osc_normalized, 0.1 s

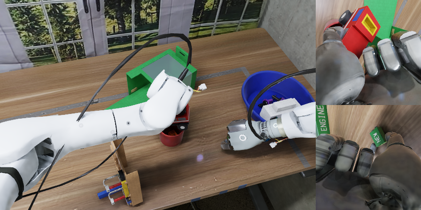R 436 -326 13, 60 -16 -78, -27 -96 0, 28, tips -57 -143 233, -54 -181 235, -23 -143 136, -2 -144 133, 17 -151 126. L 519 -93 141, -2 45 -89, 98 -19 -11, 45, tips -80 139 220, -88 205 222, -45 148 126, -24 150 123, -4 157 116. Camera 39 67 852, 59 -17 -79, -28 -96 0

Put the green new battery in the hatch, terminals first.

[0.001, -0.001, -0.008, 0.000, 0.000, 0.000, 0.42, 0.000, 0.000, 0.000, 0.000, 0.000, 0.000, 0.000, 0.000, 0.000, 0.000, 0.000, 0.000, 0.000, 0.000, 0.000, 0.000, 0.000, 0.000, 0.000, 0.000, 0.000, 0.90, 0.000, 0.000, 0.000, 0.000, 0.000, 0.000, 0.000, 0.000, 0.000, 0.000, 0.000, 0.000, 0.000, 0.000, 0.000]
